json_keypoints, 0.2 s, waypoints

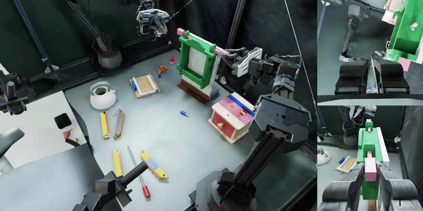R 264 -106 317, -15 96 -24, 99 16 -1, 15. L 156 144 323, -4 -95 -32, 96 5 -28, 0. Camera -311 -529 794, 35 55 -76, 84 -55 -1
{"right": {"points": [282.7, -221.3, 346.1, 246.7, -109.1, 317.3, 281.7, -103.5, 317.2]}, "left": {"points": [161.3, 257.3, 362.0, 165.9, 144.4, 320.6, 146.8, 143.3, 326.3]}}

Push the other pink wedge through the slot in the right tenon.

{"right": {"points": [282.6, -221.3, 346.1, 254.4, -107.9, 317.3, 274.2, -104.8, 317.2]}, "left": {"points": [178.0, 269.8, 355.6, 193.1, 156.5, 317.7, 175.0, 153.2, 325.6]}}
